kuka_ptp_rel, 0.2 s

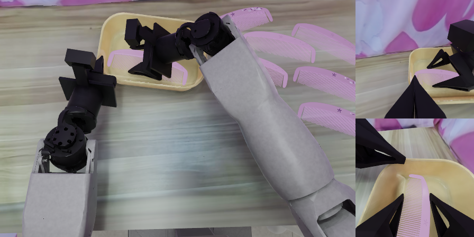R joints -14 -1 29 76 26 -20 63, 534 165 29, 5 78 -63, 99 -10 -4, 58. L joints -21 9 0 -111 5 24 8, 508 230 79, 90 -15 -41, -17 -99 -1, 0. Camera 287 100 624, 17 -5 -98, -3 -100 5

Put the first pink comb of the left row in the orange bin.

R: PTP_REL {A1 -0.02, A2 -0.06, A3 0.10, A4 0.11, A5 -0.03, A6 -0.19, A7 -0.05}
R: GRIP(47.0)
